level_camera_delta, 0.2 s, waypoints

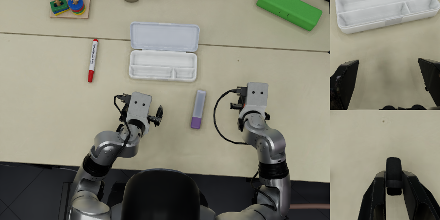R 223 874 268, 5 66 75, 100 0 -6, 17. L -50 876 247, 22 64 74, 96 -1 -28, 70. Camera 933, 0 97 26, 100 0 0

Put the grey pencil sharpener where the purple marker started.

R549501499501509500483 L540500493500508501501
